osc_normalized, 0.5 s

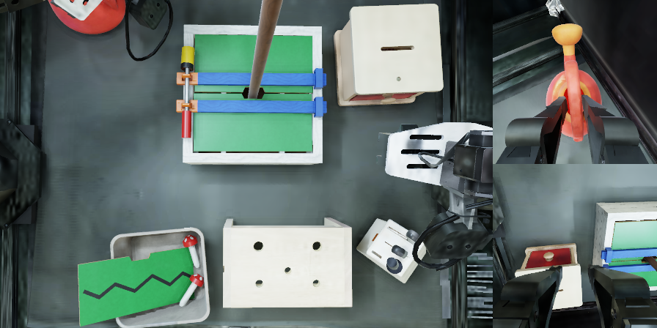R 46 -218 234, 18 8 -98, 1 100 8, 28. L 323 266 135, 29 57 -77, 88 -47 -1, 16. Camera -2 3 701, 3 -3 -100, 0 -100 3

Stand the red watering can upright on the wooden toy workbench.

[0.000, 0.000, 0.000, 0.000, 0.000, 0.000, 0.13, -0.160, -0.054, 0.430, -0.007, 0.005, -0.075, 1.00]
